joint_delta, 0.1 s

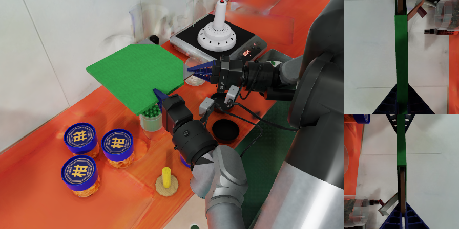R joints -5 -36 54 -113 93 29 -69, 373 -11 213, 82 57 0, 0 0 100, 5. L joints -1 48 -47 -115 -94 35 57, 400 118 213, 90 -44 0, 0 0 -100, 12. Camera 42 528 772, 38 -51 -77, -80 -59 0

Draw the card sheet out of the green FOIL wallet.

R505473499492516506532495 L500513503502493502482488
